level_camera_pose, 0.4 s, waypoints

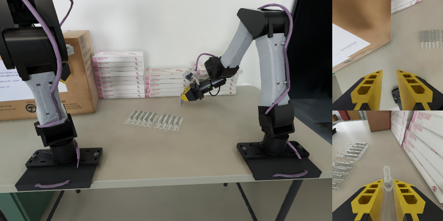R 80 364 818, -86 49 10, 11 -1 99, 17. L -356 219 627, 12 90 42, 96 0 -27, 28. Camera 411, 0 47 88, 100 0 0
R520591455414549510511499599017 L411555407512590542596500473028

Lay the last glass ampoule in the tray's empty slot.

R521586452416554506507500600003 L411555407512590542596500473029
